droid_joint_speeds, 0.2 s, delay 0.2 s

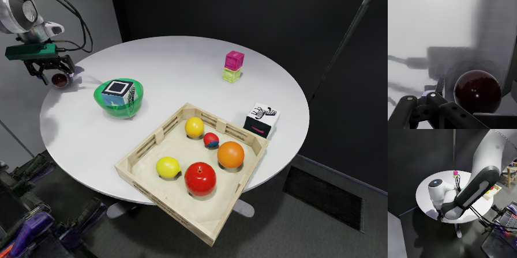R joints 20 45 15 -105 -20 147 3, 517 363 17, -1 0 -100, -72 69 1, 84. Camera 246 -426 462, 59 37 -72, 55 -83 2

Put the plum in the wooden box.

[0.01, -0.02, -0.01, -0.02, 0.01, 0.02, 0.03, 0.73]
